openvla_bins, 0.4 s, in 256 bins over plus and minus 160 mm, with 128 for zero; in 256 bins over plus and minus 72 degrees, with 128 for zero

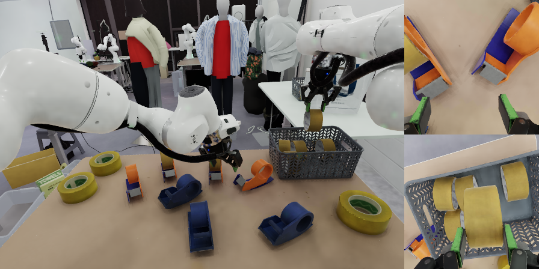R 439 -100 861, 5 86 50, 99 4 -17, 45. L 83 118 799, 32 67 66, 83 13 -54, 76. Camera 569, -7 -89 -45

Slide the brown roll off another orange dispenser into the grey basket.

144 184 160 129 123 123 14 105 129 137 124 85 113 238
